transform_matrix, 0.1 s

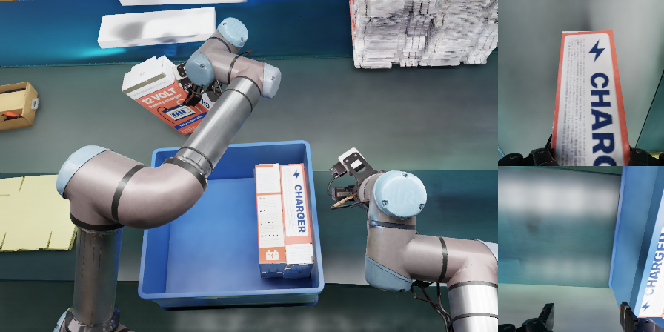R 385 -193 280, 43 3 -90, -6 100 0, 73. L 756 278 185, 2 57 -82, -100 2 -1, 64. Camera -7 -14 1160, 46 8 -88, 3 -100 -8
right matrix: -0.902 -0.061 0.427 0.385 -0.053 0.998 0.030 -0.193 -0.428 0.005 -0.904 0.280; gripper: 0.073
left matrix: -0.009 -1.000 0.019 0.756 -0.822 0.018 0.569 0.278 -0.570 -0.011 -0.822 0.185; gripper: 0.064

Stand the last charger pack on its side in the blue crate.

right gripper: 0.074
left matrix: 0.211 -0.977 -0.005 0.706 -0.905 -0.197 0.377 0.253 -0.369 -0.075 -0.926 0.268; gripper: 0.027
